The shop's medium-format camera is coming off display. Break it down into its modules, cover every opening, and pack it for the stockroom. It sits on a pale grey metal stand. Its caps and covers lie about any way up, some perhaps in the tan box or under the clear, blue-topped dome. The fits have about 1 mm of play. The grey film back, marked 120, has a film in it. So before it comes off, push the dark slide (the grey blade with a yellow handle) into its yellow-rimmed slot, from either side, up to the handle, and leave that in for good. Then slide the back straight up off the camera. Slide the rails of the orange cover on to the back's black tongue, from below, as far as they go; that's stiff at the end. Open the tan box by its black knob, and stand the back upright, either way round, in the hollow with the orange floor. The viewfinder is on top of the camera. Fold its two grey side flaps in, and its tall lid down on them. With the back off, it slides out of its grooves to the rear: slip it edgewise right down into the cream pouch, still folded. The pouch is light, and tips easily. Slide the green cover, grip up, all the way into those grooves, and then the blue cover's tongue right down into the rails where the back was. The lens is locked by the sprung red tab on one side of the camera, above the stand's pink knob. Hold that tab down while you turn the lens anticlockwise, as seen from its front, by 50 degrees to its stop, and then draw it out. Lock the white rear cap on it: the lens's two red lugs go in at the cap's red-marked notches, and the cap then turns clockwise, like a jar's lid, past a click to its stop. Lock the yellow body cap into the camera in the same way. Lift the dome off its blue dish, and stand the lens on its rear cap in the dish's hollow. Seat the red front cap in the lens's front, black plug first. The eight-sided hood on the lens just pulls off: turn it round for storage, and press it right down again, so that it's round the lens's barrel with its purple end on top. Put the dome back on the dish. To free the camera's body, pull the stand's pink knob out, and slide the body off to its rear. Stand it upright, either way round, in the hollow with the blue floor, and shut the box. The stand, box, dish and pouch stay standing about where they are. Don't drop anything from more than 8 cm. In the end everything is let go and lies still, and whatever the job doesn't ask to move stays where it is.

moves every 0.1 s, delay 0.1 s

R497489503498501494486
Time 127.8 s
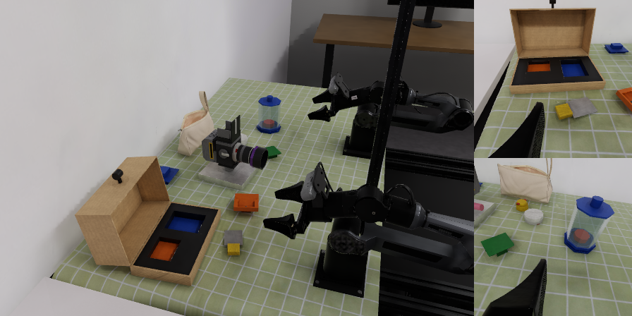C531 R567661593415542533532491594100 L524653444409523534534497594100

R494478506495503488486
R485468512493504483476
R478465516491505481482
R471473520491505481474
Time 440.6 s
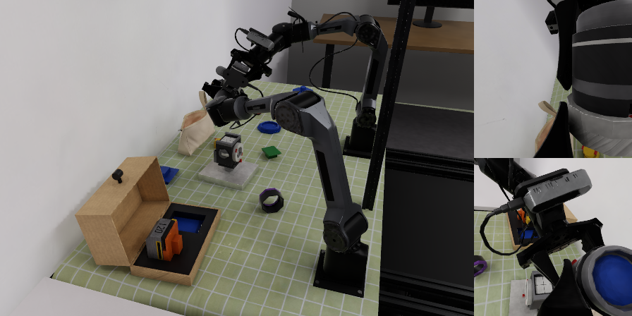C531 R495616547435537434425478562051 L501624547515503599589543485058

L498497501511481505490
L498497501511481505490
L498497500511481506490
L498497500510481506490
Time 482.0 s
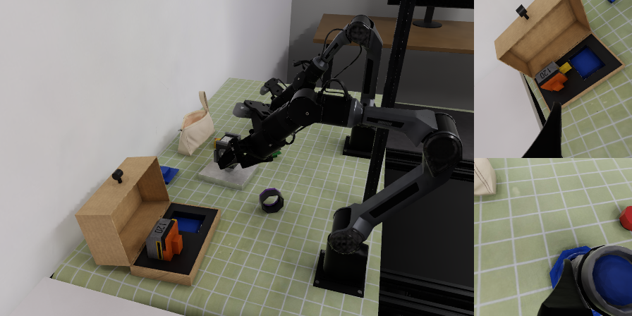C531 R530681618447574541559497581051 L502629450433570526565538566068

R506503493
R505502494
R504502495
R504502495
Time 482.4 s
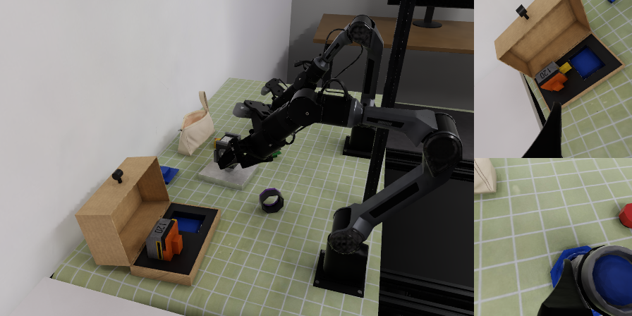C531 R531681617447574541559497581051 L502629450433570526565538566068

R504502495
R504503495
R504503495
R504502495
R503502495
R503502495
R503502496
R503502496
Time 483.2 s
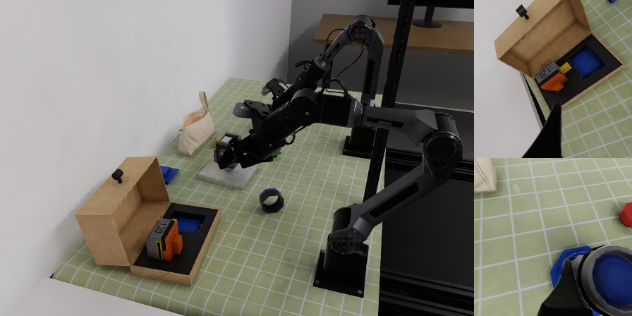C531 R531681617447574541559497581051 L502629450433570526565538566068

R503503496
R503502496
R503502496
R503502496
R503502496
R503502496
R502502496
R501502497
R501502498
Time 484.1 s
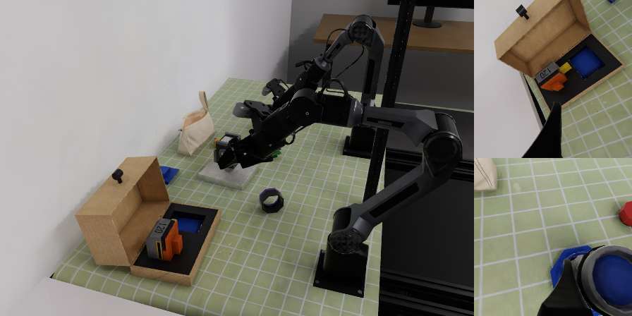C531 R532681617447574541559497581051 L502629450433570526565538566068

R501502498
R501502498
R501502498
R501502498499499500514
R501502498499499500512
R501502498499500500510
hold
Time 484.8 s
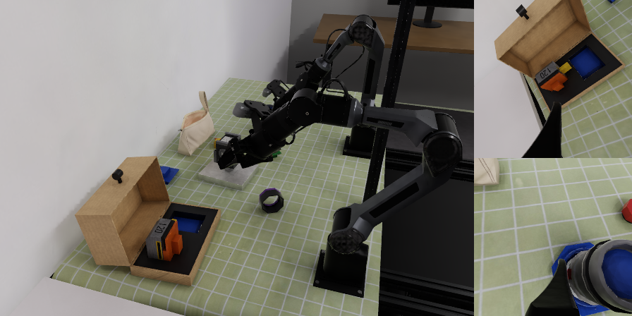C531 R533682616448575540557496582062 L502629450433570526565538566068

R497498502
R497497503
R505488497
R513479492
R521480484495504503500
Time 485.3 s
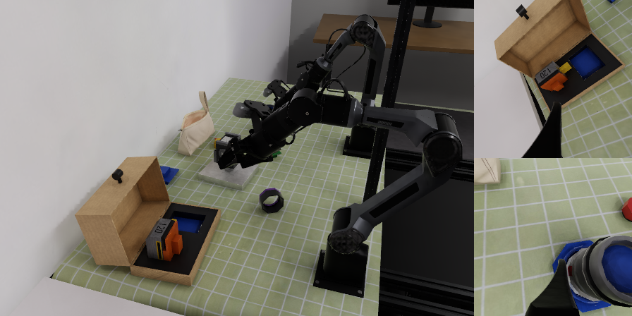C531 R533682615448575540557496582062 L502629450433570526565538566068

R525486480489506504500
R525497477483509505500
R522504477481511507500
R502501475481508509500
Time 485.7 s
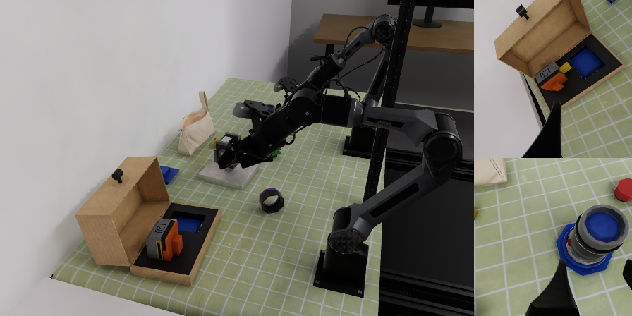C531 R541677609447577536562506578062 L502629450433570526565538566068

R482494474482504510500
R474490477486501510500
R467486476487499509500
R465486475485500509500
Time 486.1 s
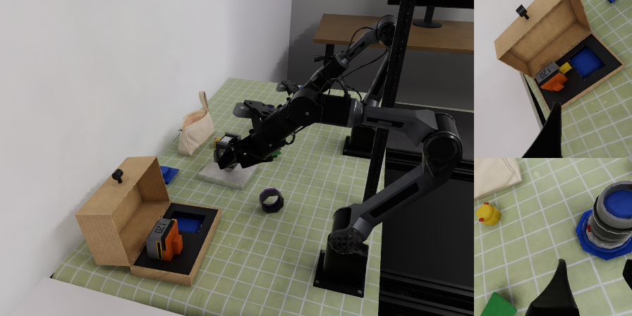C531 R540678599442578523564526572062 L502629450433570526565538566068

R462485472484499509500
R471489480488500506500
R472489478488500505505
R471488474487499505505
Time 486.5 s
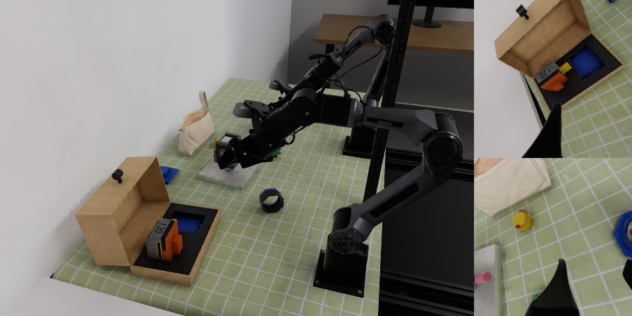C531 R531676590436576512561540568063 L502629450433570526565538566068

R467486468484498505500
R475489477488498504500
R477489475488498502500
R476488471487497502500
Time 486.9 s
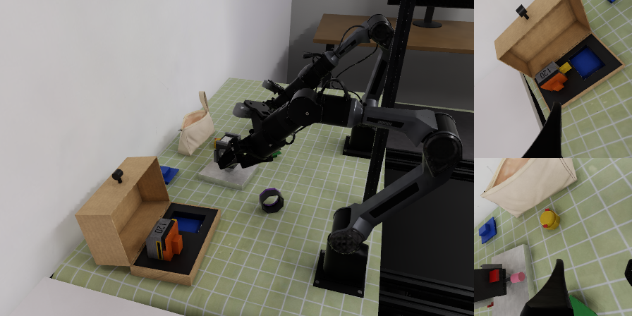C531 R523674581432574500558553562067 L502629450433570526565538566068

R473486464484497502500
R479490474489497502500
R481490473488498501500
R481489469487497500500
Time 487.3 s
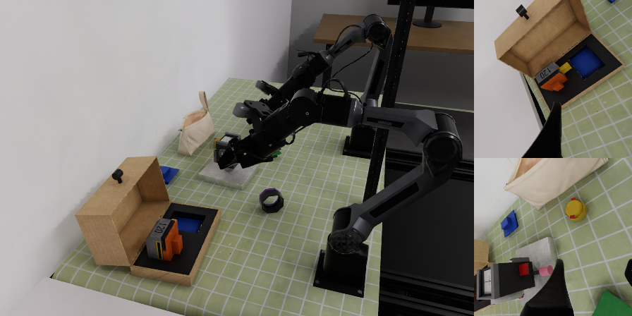C531 R517671571432572488554561557067 L502629450433570526565538566068

R478487462484497500500
R479487458483497499505
R481487457483496497505
R483487457483496497500
